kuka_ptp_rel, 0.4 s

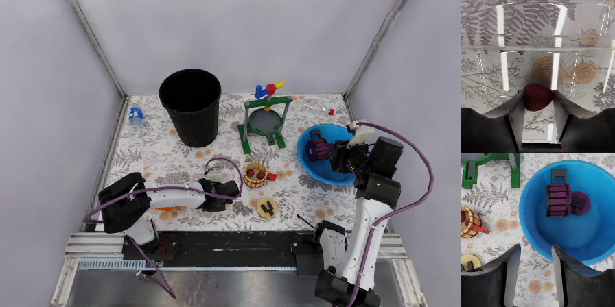R joints -24 44 59 -51 -29 -18, 226 -324 276, 85 15 -51, 17 -98 0, 39. L joints -66 91 46 -37 -25 -67, 149 81 23, 45 4 -89, 6 -100 -1, 32. Camera -177 8 961, 51 1 -86, 1 -100 -1

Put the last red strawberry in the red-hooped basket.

R: GRIP(40.3)
L: PTP_REL {A1 -1.85, A2 -2.46, A3 2.42, A4 -4.47, A5 -2.79, A6 -1.70}
L: GRIP(25.6)
